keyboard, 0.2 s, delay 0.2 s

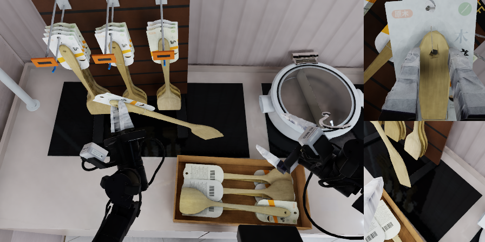R 218 603 248, -66 26 71, 70 -14 70, 100. L -151 568 296, -24 -36 90, 71 -70 -10, 26. Camera 1042, 0 91 42, 100 0 0

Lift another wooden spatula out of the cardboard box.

R> d6 f41 s31 k6 q14 l7 L> a1 r1 w16 k3 q4 j16 x26
